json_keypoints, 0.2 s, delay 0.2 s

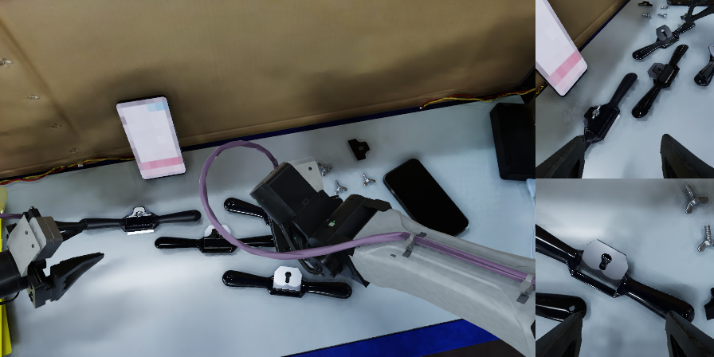R 329 -47 71, 44 -2 -90, 5 -100 4, 54. L 344 272 110, 35 -83 -44, -92 -40 1, 49. Camera 112 50 739, 41 -8 -91, -19 -98 0
{"right": {"points": [276.3, -45.4, 178.5, 327.4, -10.7, 69.3, 330.8, -84.1, 72.2]}, "left": {"points": [301.9, 371.3, 162.5, 312.6, 258.3, 110.5, 376.3, 285.8, 110.0]}}

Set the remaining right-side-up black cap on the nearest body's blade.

{"right": {"points": [276.9, -108.5, 178.0, 320.2, -63.4, 69.3, 335.2, -134.8, 70.2]}, "left": {"points": [302.0, 371.3, 162.2, 312.5, 258.2, 110.3, 376.2, 285.7, 109.6]}}
